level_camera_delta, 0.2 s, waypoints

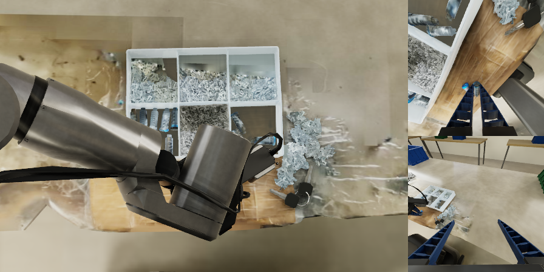R 412 654 44, -30 59 75, 93 0 37, 101. L -2 877 29, 0 100 0, 55 0 -83, 12. Camera 893, 0 99 15, 100 0 0

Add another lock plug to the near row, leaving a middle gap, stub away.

L497473503500504500493
